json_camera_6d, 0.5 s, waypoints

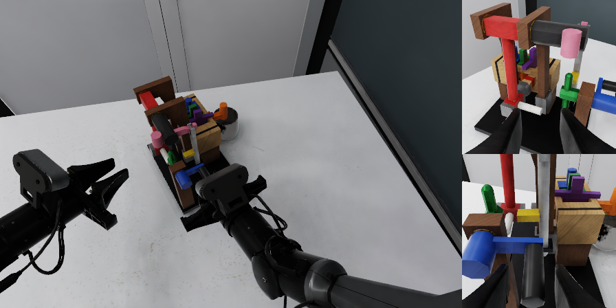R -43 52 548, -48 -45 75, 86 -42 30, 31. L -206 30 497, 57 -49 66, 81 48 -34, 30. Camera 646, 0 -58 -81
{"right": {"position": [-0.043, 0.052, 0.548], "rotation": [-0.178, -0.786, -0.593, 0.856, -0.420, 0.300], "gripper": 0.031}, "left": {"position": [-0.206, 0.030, 0.497], "rotation": [0.153, -0.726, -0.671, 0.808, 0.483, -0.338], "gripper": 0.030}}

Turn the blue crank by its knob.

{"right": {"position": [-0.043, 0.052, 0.549], "rotation": [-0.178, -0.786, -0.592, 0.857, -0.419, 0.298], "gripper": 0.000}, "left": {"position": [-0.206, 0.030, 0.497], "rotation": [0.153, -0.725, -0.671, 0.809, 0.482, -0.336], "gripper": 0.030}}
